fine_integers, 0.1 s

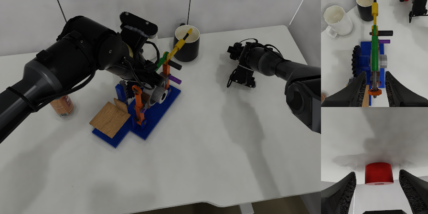R 588 -339 20, 61 -36 -71, 50 87 -1, 70. L 384 24 228, 40 -30 -87, -62 -79 -1, 29. Camera 24 15 687, 50 -4 -86, -8 -100 0
58788,-33854,1993,6049,22943,-2627,6978,38405,2429,22774,27327,-9530,7328,2913

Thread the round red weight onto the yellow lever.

58828,-33724,1944,5969,22951,-2536,6622,38401,2432,22765,27338,-9537,7311,2918
